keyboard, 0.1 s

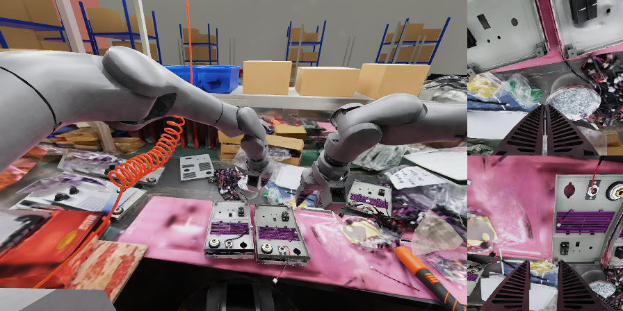R 250 431 492, 2 92 39, -100 0 5, 53. L 120 480 669, 18 84 51, -95 1 32, 3. Base. Camera 557, 0 46 89, 100 0 0

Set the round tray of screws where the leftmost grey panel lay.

L> a12 r10 s6 q1 x3
